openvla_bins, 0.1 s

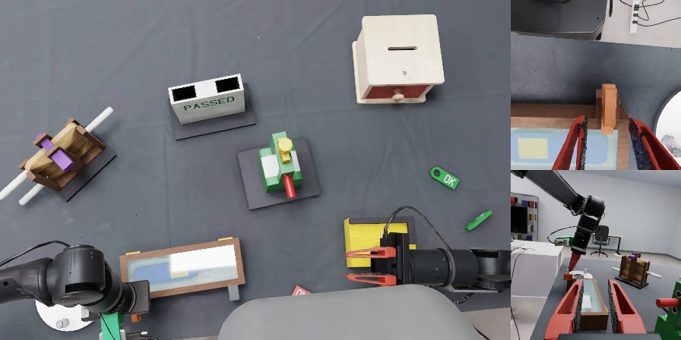R 158 150 695, -99 -3 -13, 2 -99 11, 27. L -221 243 789, 4 46 89, -99 14 -3, 30. Camera 921, 0 -22 -98

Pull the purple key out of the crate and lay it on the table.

128 128 128 128 128 128 70 128 127 127 129 128 128 79
